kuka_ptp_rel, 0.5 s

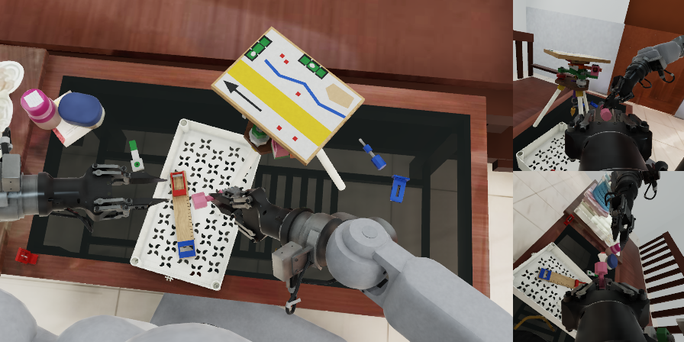R joints -16 53 -59 105 -15 2 -20, 304 165 231, 5 85 -52, 58 40 71, 10. L joints 1 2 98 -105 -67 -44 31, 270 242 277, 51 -81 -28, -79 -57 22, 35. Camera 120 -5 1193, 26 12 -96, 43 -90 0

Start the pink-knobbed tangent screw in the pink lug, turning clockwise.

R: PTP_REL {A1 -1.39, A2 3.25, A3 1.88, A4 -0.52, A5 3.68, A6 -6.39, A7 -2.93}
R: GRIP(0.0)
L: PTP_REL {A1 5.87, A2 -9.84, A3 3.65, A4 7.97, A5 -39.56, A6 6.12, A7 23.60}
L: GRIP(34.7)
